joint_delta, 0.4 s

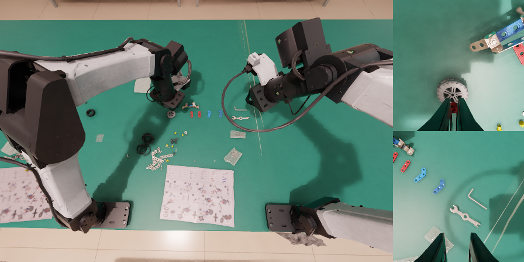R joints 21 85 68 -45 -7 -12, 331 -161 160, 39 28 -88, 58 -82 0, 22. L joints -30 123 96 -60 0 1, 365 102 48, 5 -2 -100, -51 -86 -1, 8. Camera 52 -3 556, 39 2 -92, 2 -100 -1

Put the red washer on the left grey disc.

R500500500500500500501 L504519503497501491498
